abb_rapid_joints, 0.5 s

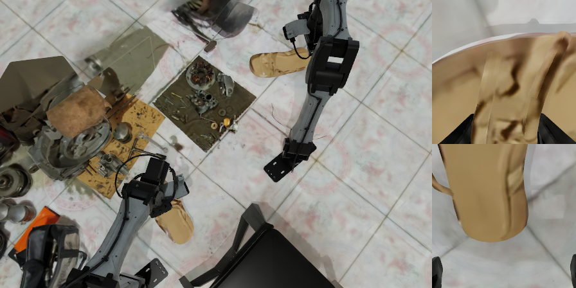R joints -48 119 107 -77 0 -111, 271 -632 108, 1 -3 -100, 89 -46 3, 98. L joints -54 92 61 -57 -1 49, 165 108 58, 3 -1 -100, -97 22 -3, 45. Camera -15 20 1036, 21 -17 -96, -63 -77 0
T_ROB_R: MoveAbsJ [-47.8,118.8,107.1,-76.6,0.2,-110.6], vmax, fine, tool0;
T_ROB_R: g_MoveTo 97.8;
T_ROB_L: MoveAbsJ [-54.2,92.0,61.0,-57.4,-1.4,48.8], vmax, fine, tool0;
T_ROB_L: g_MoveTo 45.1;

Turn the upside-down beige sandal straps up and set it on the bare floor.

T_ROB_R: MoveAbsJ [-48.0,118.8,106.5,-77.8,0.2,-110.2], vmax, fine, tool0;
T_ROB_R: g_MoveTo 98.2;
T_ROB_L: MoveAbsJ [-54.6,93.4,58.7,-55.8,-0.4,49.3], vmax, fine, tool0;
T_ROB_L: g_MoveTo 20.3;
